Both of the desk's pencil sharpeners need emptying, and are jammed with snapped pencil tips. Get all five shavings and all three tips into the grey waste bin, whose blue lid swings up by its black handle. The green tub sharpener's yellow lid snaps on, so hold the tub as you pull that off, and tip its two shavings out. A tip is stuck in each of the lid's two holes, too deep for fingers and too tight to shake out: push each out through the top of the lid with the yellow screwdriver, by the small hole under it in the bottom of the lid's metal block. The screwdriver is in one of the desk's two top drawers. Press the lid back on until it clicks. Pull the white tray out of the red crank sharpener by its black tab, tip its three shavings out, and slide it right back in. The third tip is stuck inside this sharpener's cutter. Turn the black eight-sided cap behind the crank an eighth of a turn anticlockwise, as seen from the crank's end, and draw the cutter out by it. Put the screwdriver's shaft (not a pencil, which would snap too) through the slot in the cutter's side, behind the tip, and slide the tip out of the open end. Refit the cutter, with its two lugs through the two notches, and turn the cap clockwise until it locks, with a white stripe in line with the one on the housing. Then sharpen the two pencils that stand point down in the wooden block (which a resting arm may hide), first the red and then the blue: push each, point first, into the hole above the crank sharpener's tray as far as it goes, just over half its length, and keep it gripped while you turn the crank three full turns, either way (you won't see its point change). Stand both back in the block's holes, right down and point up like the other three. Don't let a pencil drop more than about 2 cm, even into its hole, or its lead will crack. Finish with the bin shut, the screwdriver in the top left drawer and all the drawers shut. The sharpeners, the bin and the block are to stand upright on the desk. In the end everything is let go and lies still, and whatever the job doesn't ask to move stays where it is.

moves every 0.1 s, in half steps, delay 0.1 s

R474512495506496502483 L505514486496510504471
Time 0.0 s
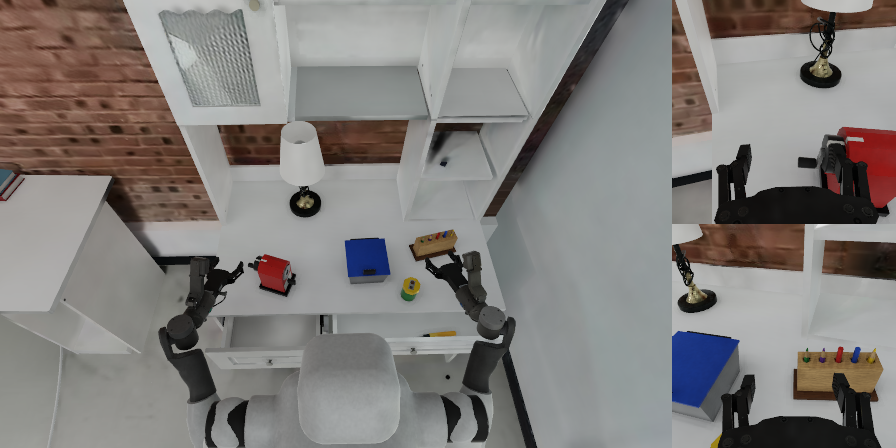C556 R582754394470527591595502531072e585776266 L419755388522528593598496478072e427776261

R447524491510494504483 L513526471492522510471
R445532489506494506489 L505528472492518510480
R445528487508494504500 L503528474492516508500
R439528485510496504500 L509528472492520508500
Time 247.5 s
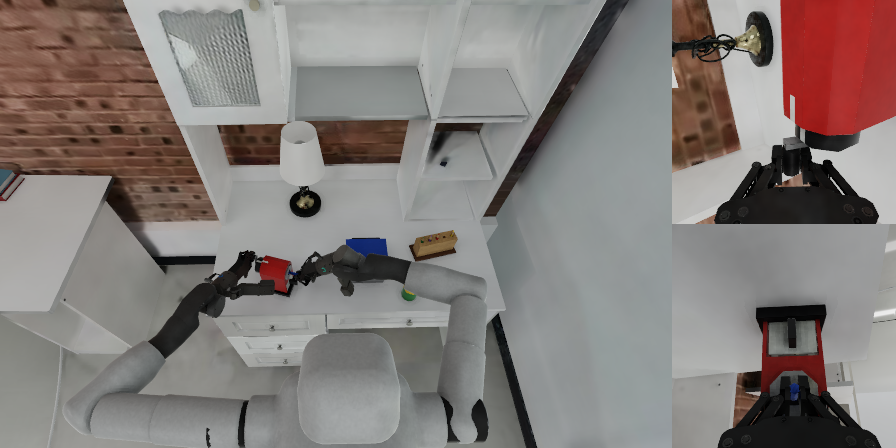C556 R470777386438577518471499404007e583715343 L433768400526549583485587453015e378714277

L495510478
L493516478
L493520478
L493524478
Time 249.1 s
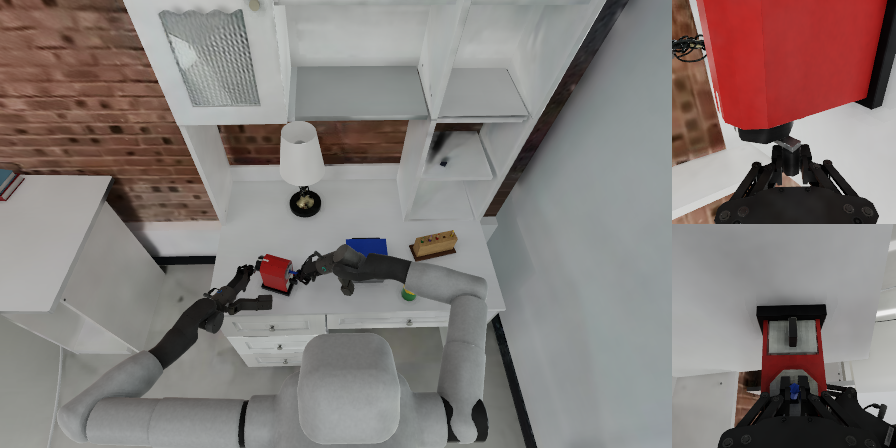C556 R470777387438576518471499404007e583715343 L431779394526550583485587453015e378713275

L504520510
L505516512
L507514514
L507512516
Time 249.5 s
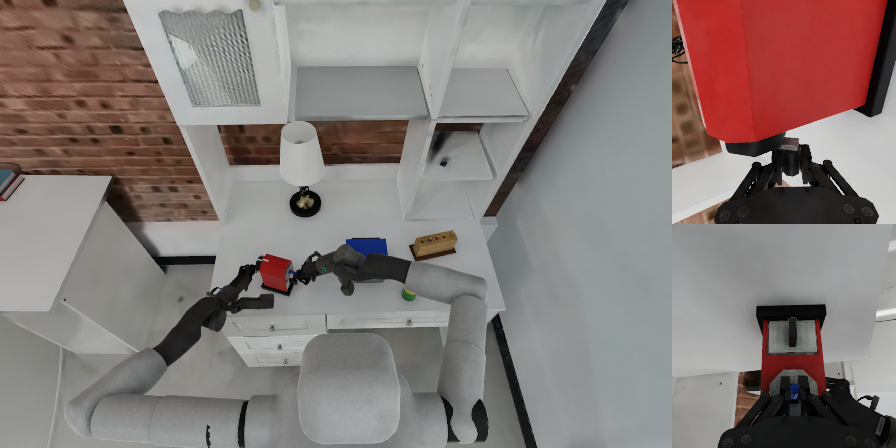C556 R470777387438576518471499404007e583715343 L432783396526550583485587452015e378716277

L505510516
L507506518
L507504518
L507502520
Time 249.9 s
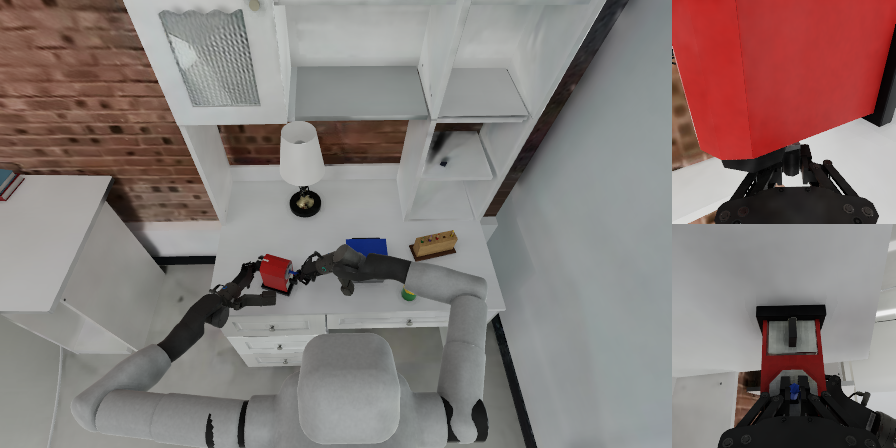C556 R470777387438577518471499404007e583715343 L433784399525550583485587452015e379719280

L507500518
L507496518
L507492518
L507490518
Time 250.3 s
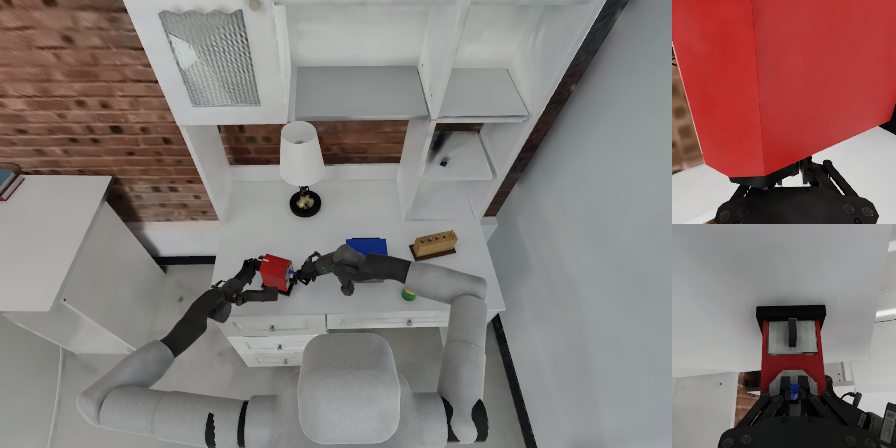C556 R470777387438577518471499404007e583715343 L434784403525550583485586452015e380721283

L507488518
L507484516
L507480514
L505478514
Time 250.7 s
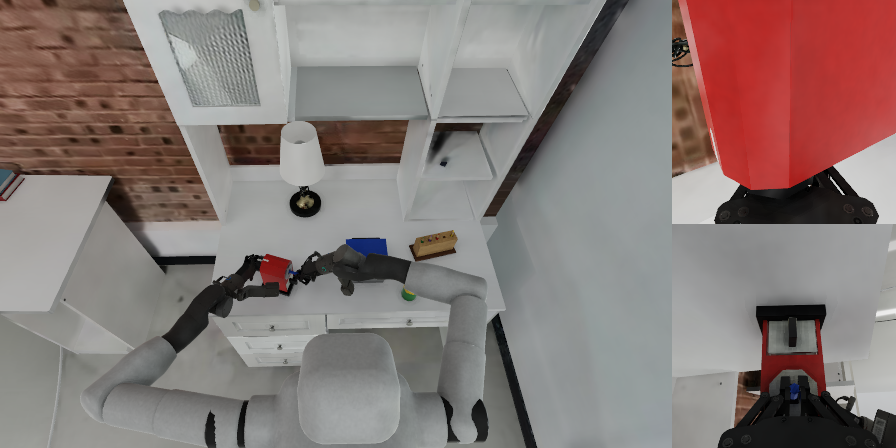C556 R470777387438576518471499404007e583715343 L435782405525551582485586451015e380722284

L505476514
L505472512
L504468510
L504464508
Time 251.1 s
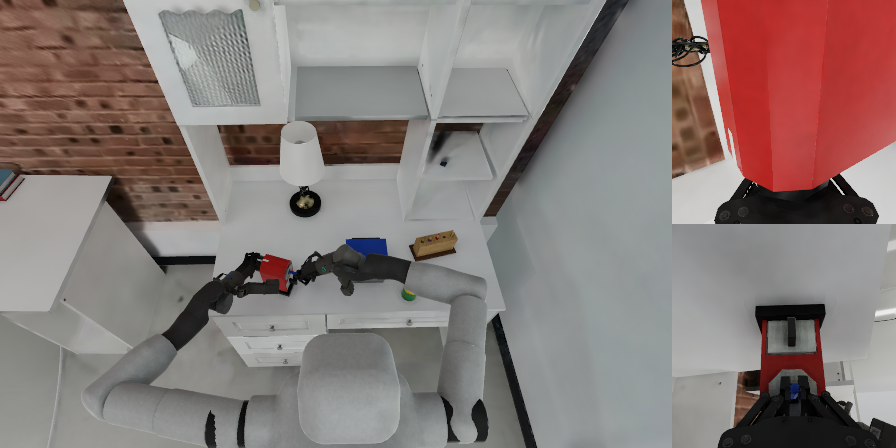C556 R470777387438576518471499404007e583715343 L435780407525551582485586451015e380722285

L504468504
L502476496
L500480492
L500482490
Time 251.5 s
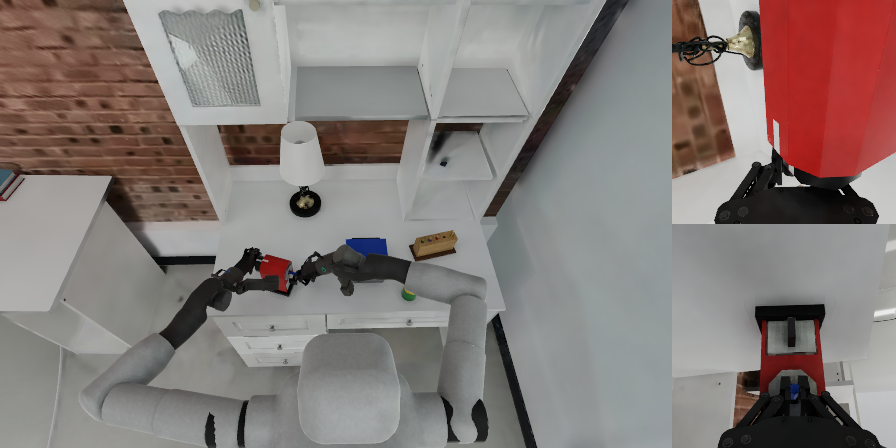C556 R470777386438576518471499404007e583715343 L435774407525550583485587452015e380721284

L500484490
L502490492
L502496496
hold
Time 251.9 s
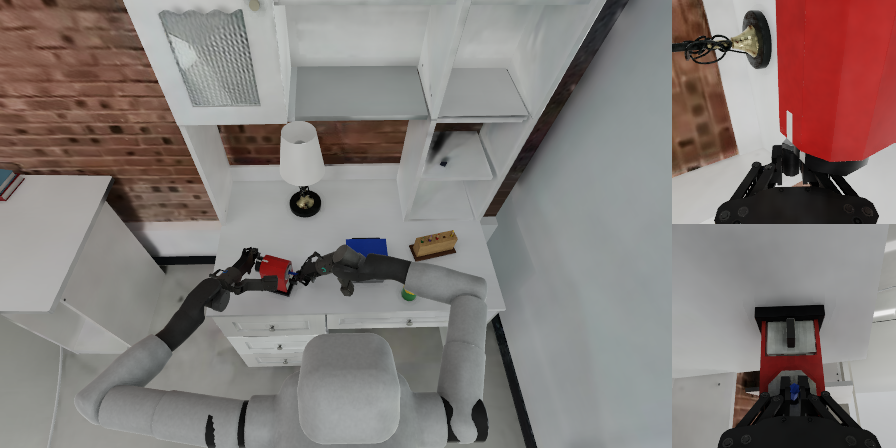C556 R470777386438577518471499404007e583715343 L435772406525550583485587453015e379719283

hold
hold
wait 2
L499490486
L495480472
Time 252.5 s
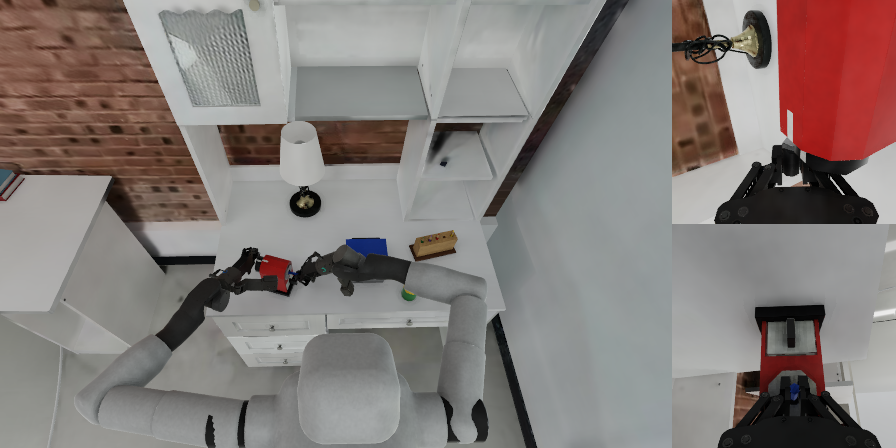C556 R470777386438577518471499404007e583715343 L435771405525550583485587452015e379718282

L490486462
L490496460
L488512461
L490524460
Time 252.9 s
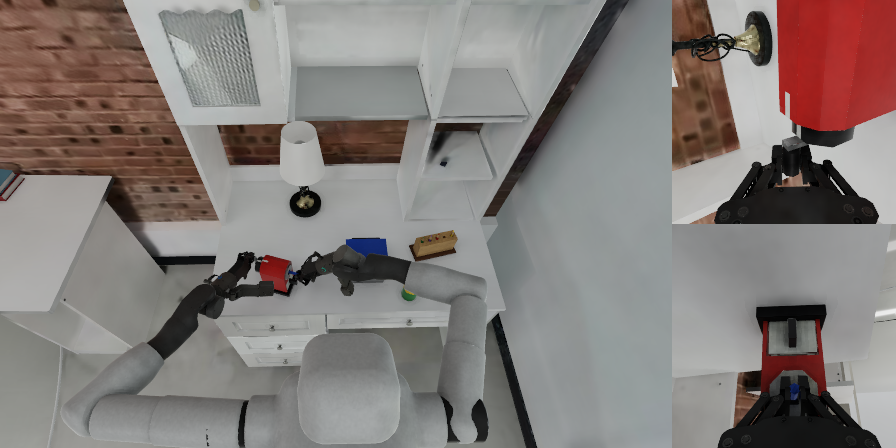C556 R470777387438576518471499404007e583715343 L433768399526549583486587453015e378714276

L490536466
L493546472
L495554484
L498560492
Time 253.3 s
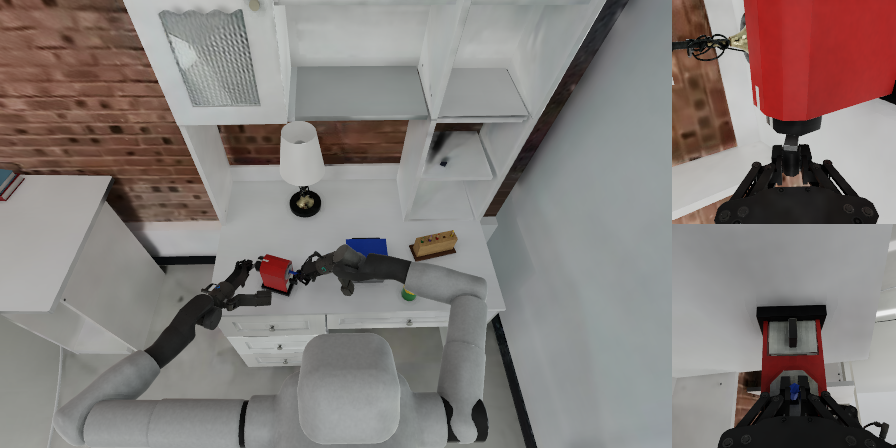C556 R470777387438577518471499404007e583715343 L431773394526549583485587454015e378711273

L502552508
L507542520
L509532530
L512522535
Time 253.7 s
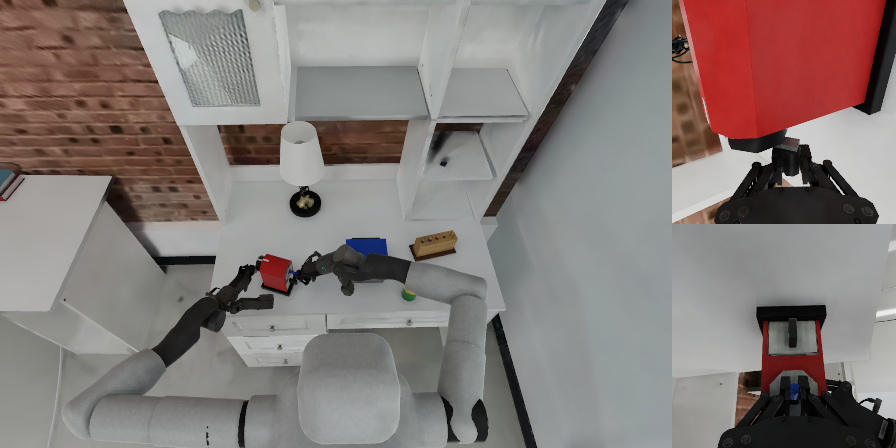C556 R470777387438577518471499404007e583715343 L432782396526550583485587452015e378716277

L512508539
L512498541
L512484539
L512474535
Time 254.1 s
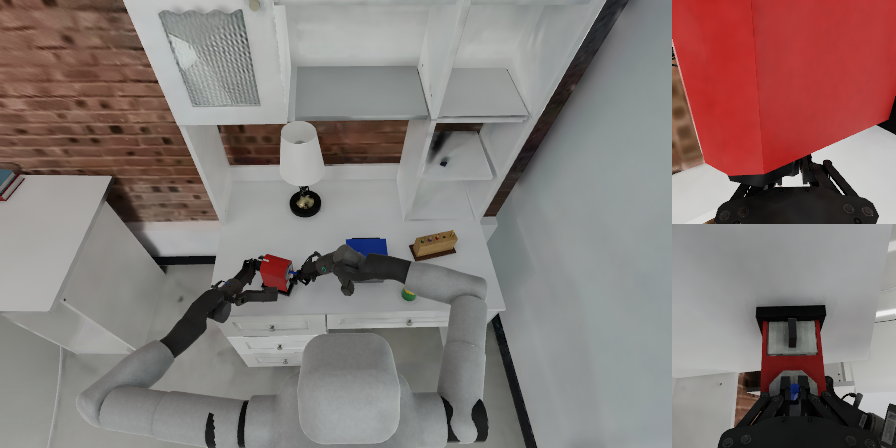C556 R470777387438577518471499404007e583715343 L434784403526551582485586452015e380721282

L507462528
L505454522
L503444512
L502434506506500498490
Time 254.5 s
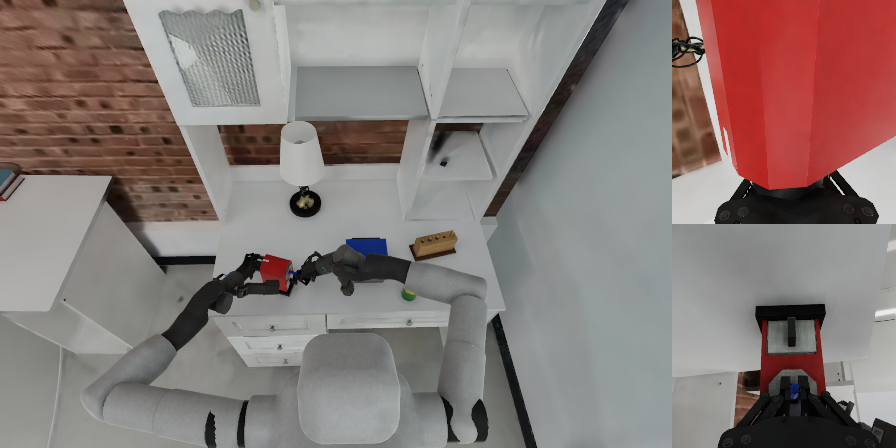C556 R470777387438576518471499404007e583715343 L435780406525553581485585449015e380721284

L500442490
R500498504 L495460476
R500498504 L492474466
R500498504 L490486462
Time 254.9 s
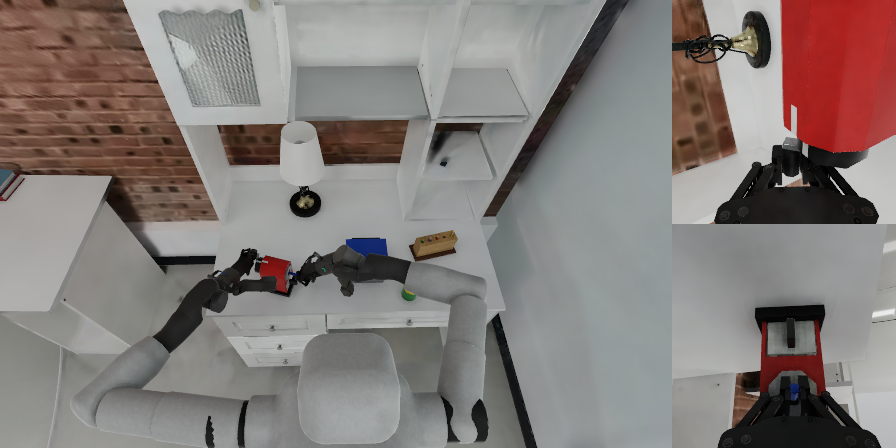C556 R470777386438577517471499404007e583715343 L434770403526551582486586452015e379717280

R500498504 L488504461
R500498504 L488516461
R500498504 L488532465
L490544468
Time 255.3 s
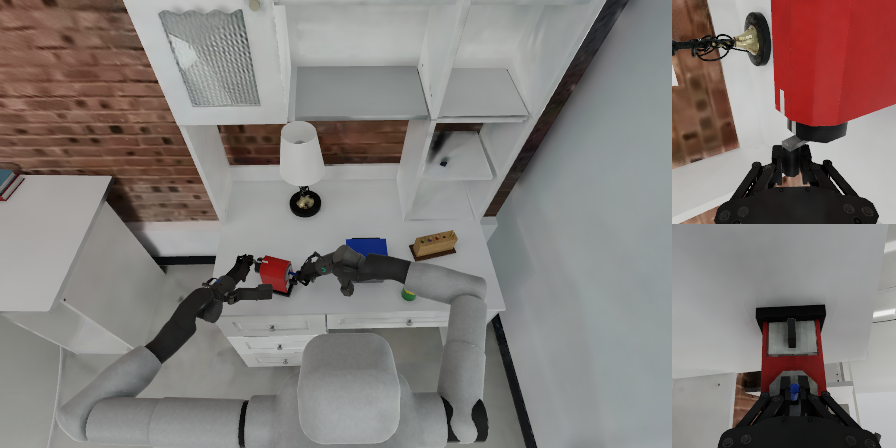C556 R470777386438577518471499404007e583715343 L432769397526549583486587453015e378712274

L493556476
L493564482
L500562498
L505548514
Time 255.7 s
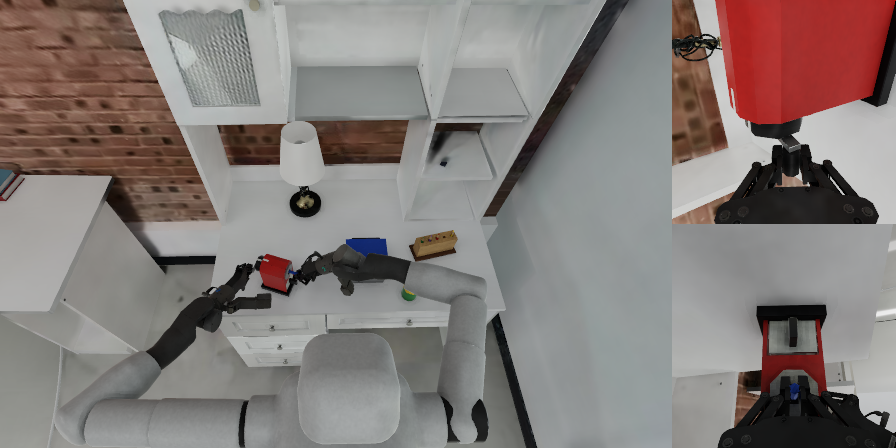C556 R470777387438577518471499404007e583715343 L431777393526550583485587452015e378712274

L509538526
L512530531
L512516537
L512504539
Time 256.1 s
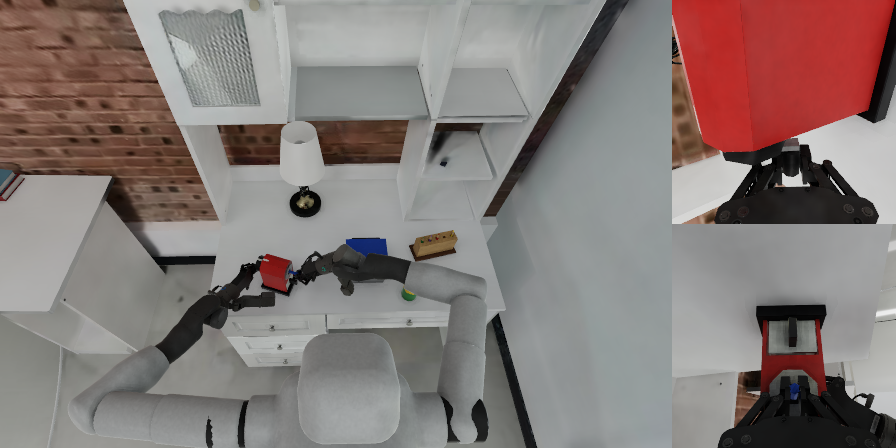C556 R470777387438577518471499404007e583715343 L433784398526550582486586452015e379718279

L512490539
L512478539
L510466532
L507456526
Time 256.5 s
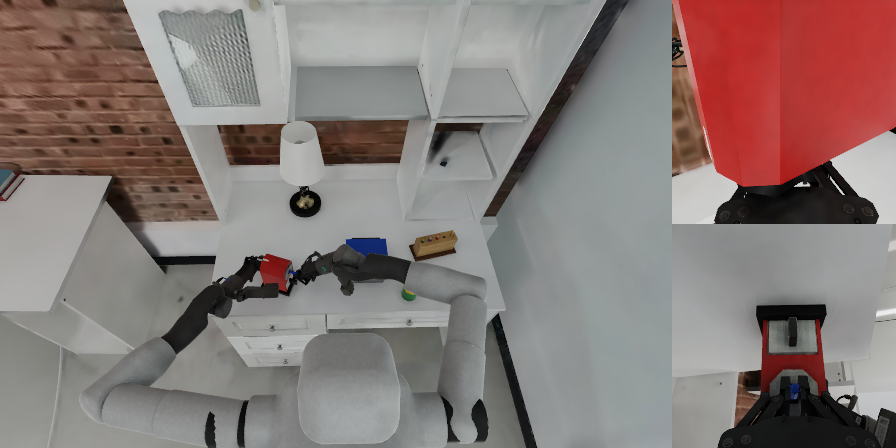C556 R470777387438576518471499404007e583715343 L435783405526552582485585450015e380722284

L505446516
L505436512508500500490e498496492
L502436498508500500490
R502500504 L497456480
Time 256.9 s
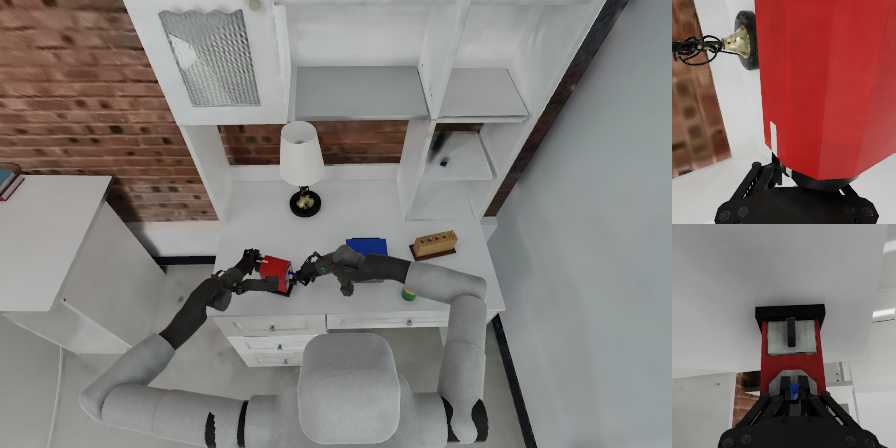C556 R470777386438577517471499404007e583715343 L435774406525551582485586451015e380721284

L495474478
L497490482
L497496486
L497498486
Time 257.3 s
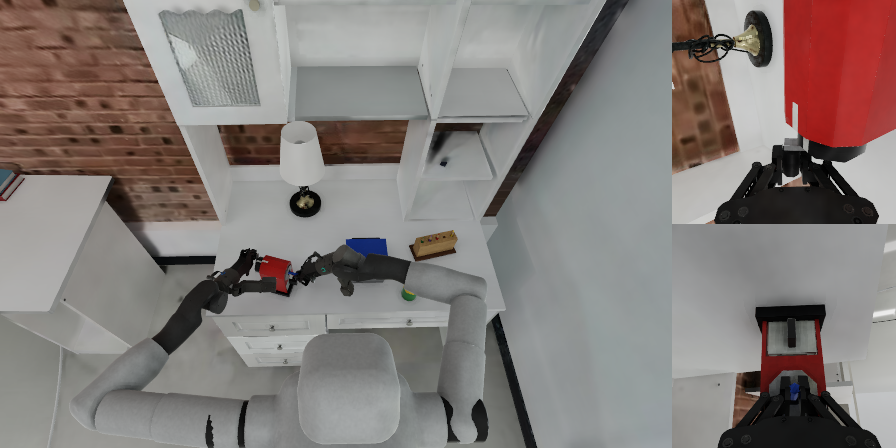C556 R470777386438577518471499404007e583715343 L434769403525550583485587452015e379717280

L495500484
L495502486
L498504492
L500504496
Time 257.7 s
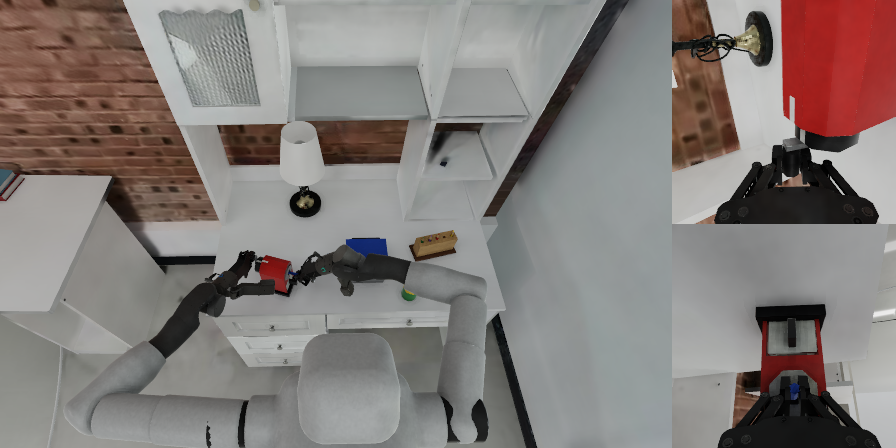C556 R470777386438577518471499404007e583715343 L434768401525550583485587452015e378715278

L500504498
L500506498
L500506498
L500504498
L500504498
L500506498
L500506498
L500506498
L500504498
L500504498
L500504498
L500504498
L500504498
R512500497 L500504498
R524500493 L500504498
R534500490 L498504500
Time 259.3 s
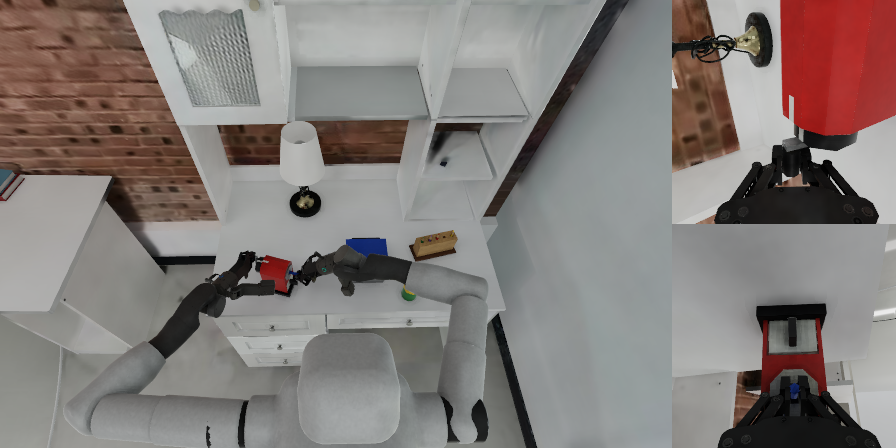C556 R471777386438576518471499404007e585715343 L434768400526550583485587452015e378715277

R537502488 L490504502
R551502481 L486502505500498502514
R565504477 L486502505500498502513
R561502479 L486502505500496502511
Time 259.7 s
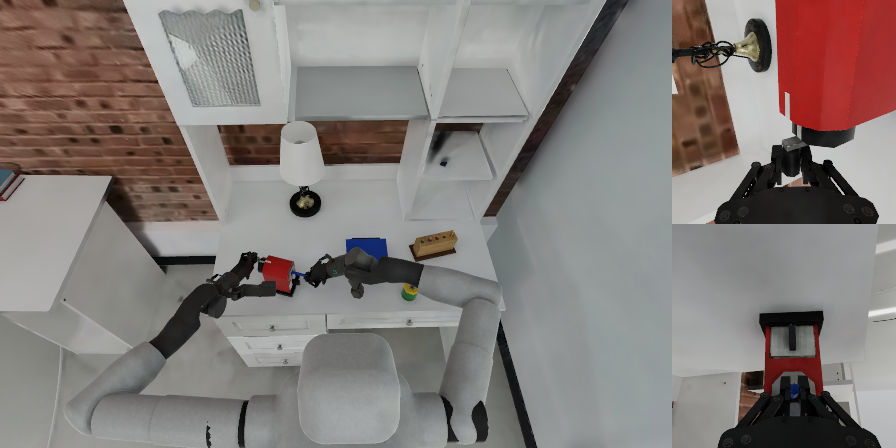C556 R480776384438576519470499404007e592714340 L435769400527550582485586452020e378715277

R551502481 L494496502
R532494494 L491482484
R518486503 L484468465
R511468519 L483460471
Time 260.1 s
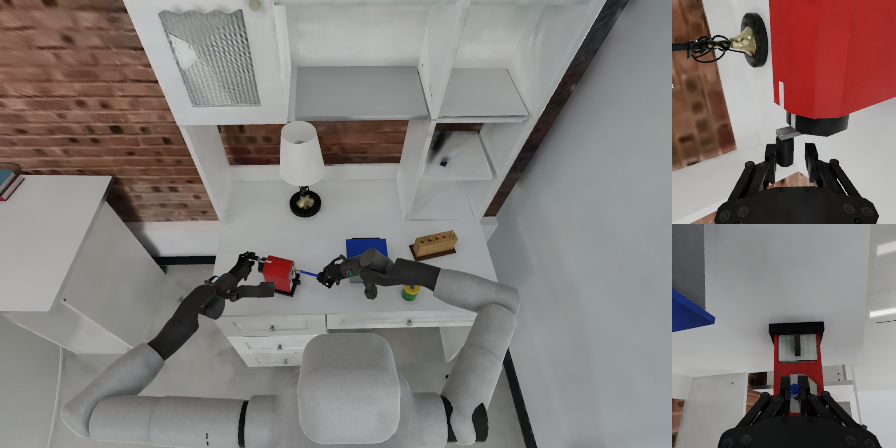C556 R488775384438576519470500405007e600712336 L433768397525551582485586451027e378714276

R514456535 L487458483
R512458537 L492462492
R508460536 L502468500
R506456538 L512474503
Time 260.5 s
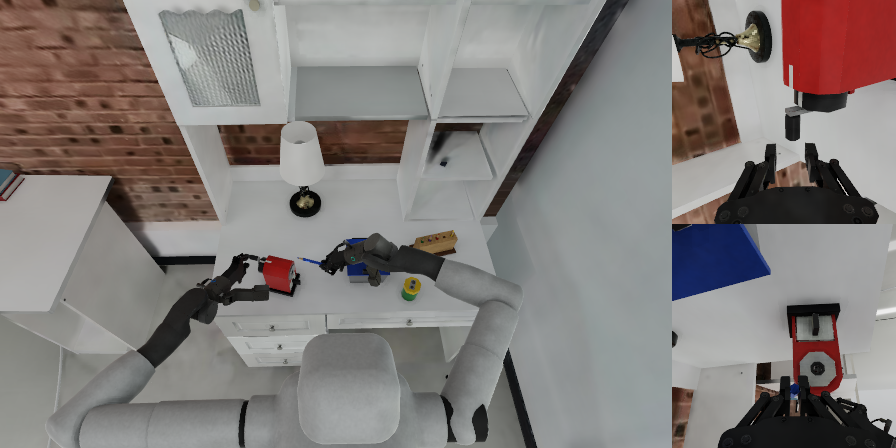C556 R491766392438576519470500404007e599707337 L431763393525551582485586451027e377708270

R506456538 L516476503502502498500
R506460536 L540474508
R506462532 L561468513500502500500
R505468530 L571466515
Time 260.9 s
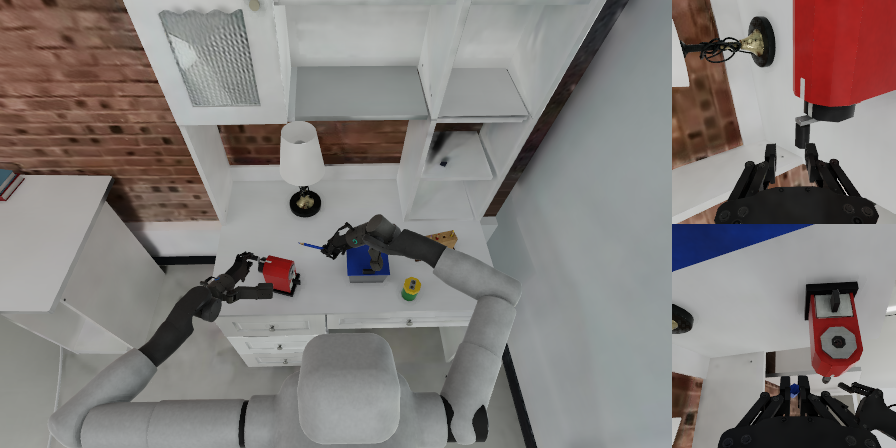C556 R492756400437576519471500404007e596702338 L436760393525553581485585450027e378710272

R503486514 L567464519500502498500
L569468521
R500510490 L575464522500504498500
R500508490 L551474514
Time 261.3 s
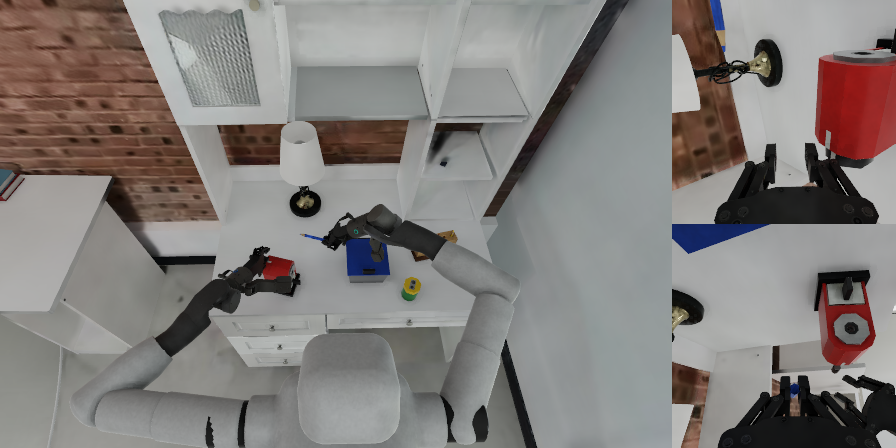C556 R492752404438576520470500405007e594700339 L450756396526555579484584447027e379717282

R500508490 L547472514
R500506492 L557474515
R500506492 L577472514500502500500
R500506492 L551480510
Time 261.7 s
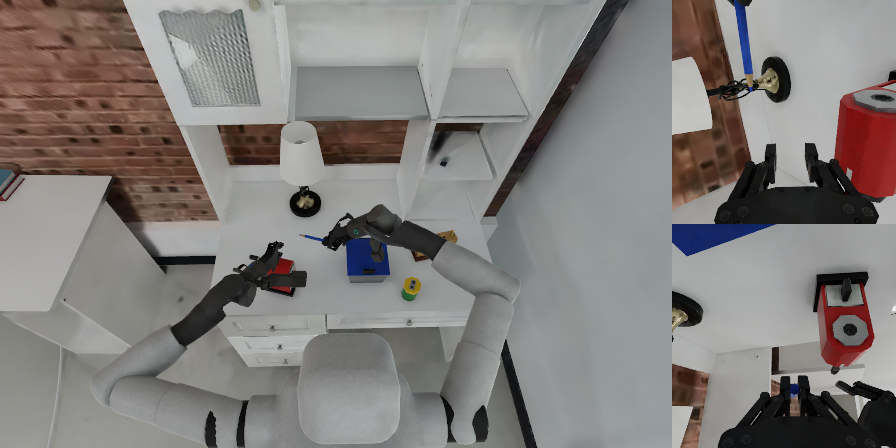C556 R492753404438576519470500405007e594700339 L460753398527556579484583447027e383723292

R500506492 L548478506504500498500e524524541
R498506492 L552478501e528526545
R500504496 L568478495504500498500
L550478498
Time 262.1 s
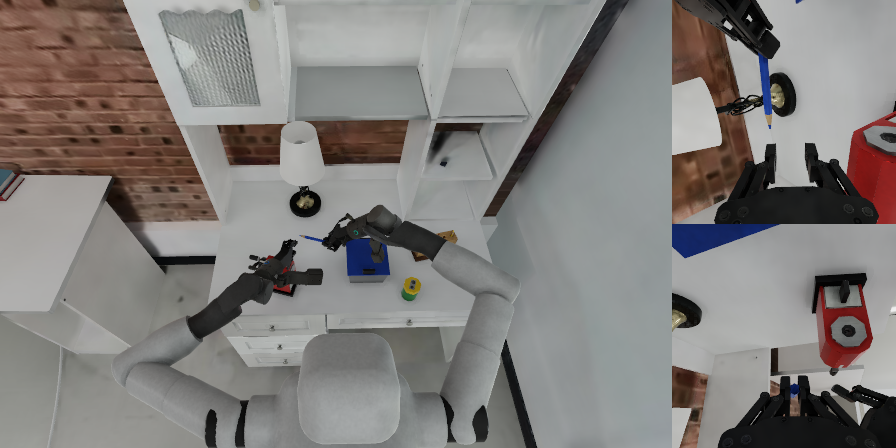C556 R492753403438576519471499404007e594700339 L471750398526555579484583447027e387728302

L540484492506500500500
L530484493506500500500
L528488491504500498500
L522486495
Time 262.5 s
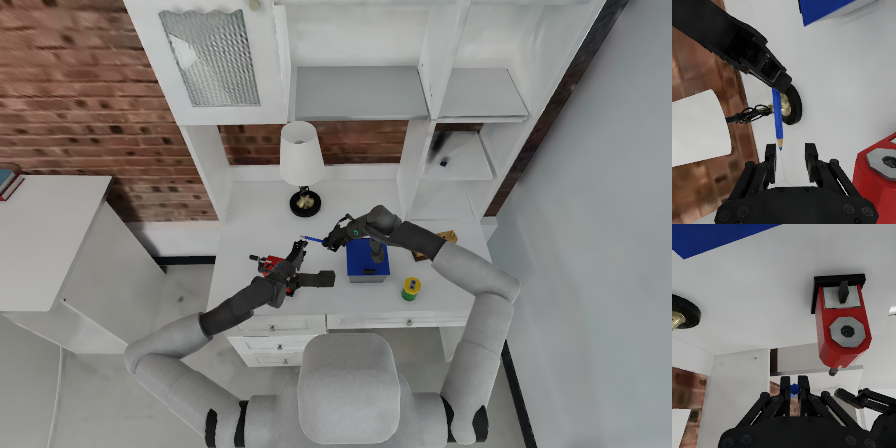C556 R493753403438576518471499404007e594700339 L478748397526553581485585449027e391729307

L518488495504500500500
L516488495
L516490495
L516490497504498500500
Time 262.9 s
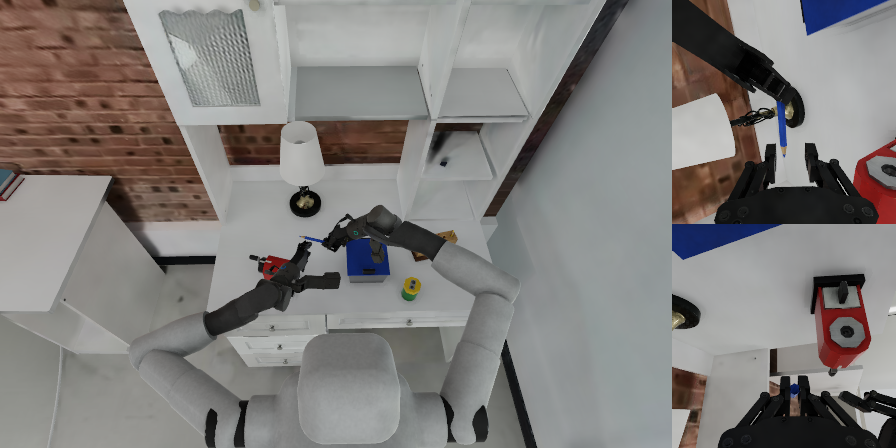C556 R492754403438576518471499404007e594700339 L481747395526552581485585450027e393729310

L514488497
L510492498
L504492502e504510500
L500492502e502510498
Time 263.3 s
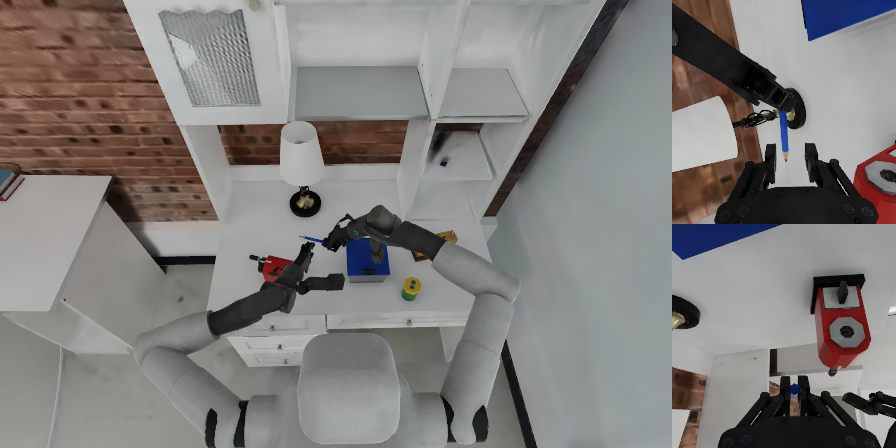C556 R492754403438576518471499404007e594700339 L483746394525551582485586451027e394729312

L502494502
L502494502
L500494502
L500494504
L500492504
L500492504
L500492504
L500492504
L500492504
L500494502
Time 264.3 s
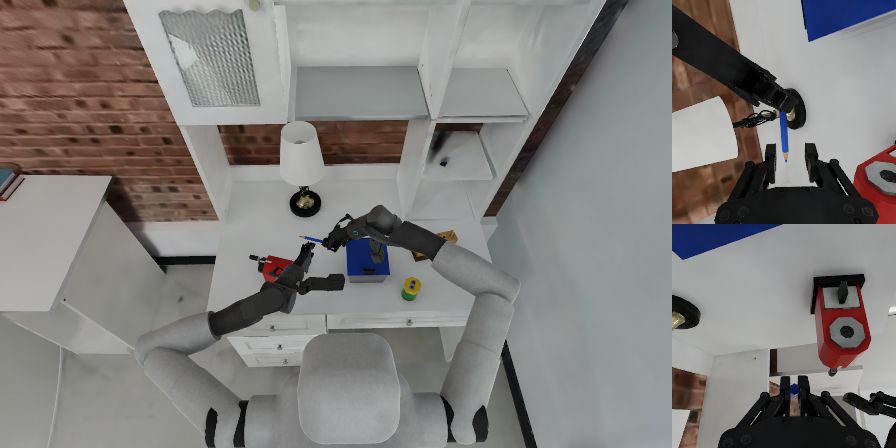C556 R492754403438576518471499404007e594700339 L483746394525551582485586451027e395731312

hold
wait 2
L505508522
L510518538
L510524536
